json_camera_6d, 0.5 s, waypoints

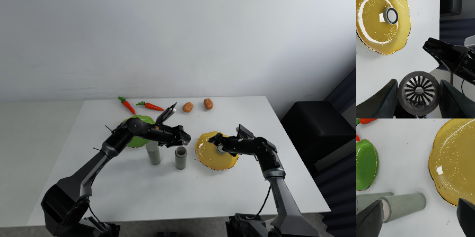R 180 115 719, -45 8 89, 79 50 36, 77. L 25 86 642, 80 26 53, 59 -50 -64, 41. Camera 854, 0 -64 -77
{"right": {"position": [0.180, 0.115, 0.719], "rotation": [0.412, -0.863, 0.292, 0.791, 0.498, 0.355], "gripper": 0.077}, "left": {"position": [0.025, 0.086, 0.642], "rotation": [-0.097, -0.826, 0.555, 0.586, -0.498, -0.639], "gripper": 0.041}}

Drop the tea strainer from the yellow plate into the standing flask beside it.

{"right": {"position": [0.237, 0.150, 0.857], "rotation": [0.460, -0.839, 0.292, 0.884, 0.399, -0.243], "gripper": 0.077}, "left": {"position": [-0.003, 0.127, 0.679], "rotation": [0.310, -0.928, 0.206, 0.786, 0.128, -0.605], "gripper": 0.036}}
